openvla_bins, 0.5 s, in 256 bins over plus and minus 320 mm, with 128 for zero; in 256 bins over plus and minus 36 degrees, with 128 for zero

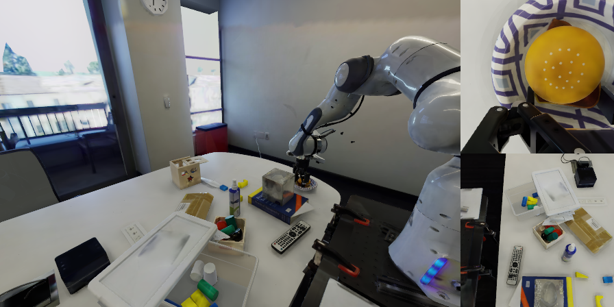R 410 178 1094, 2 93 36, 18 35 -92, 68. Camera 591, -2 -93 -36

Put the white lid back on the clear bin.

128 128 128 128 128 128 242
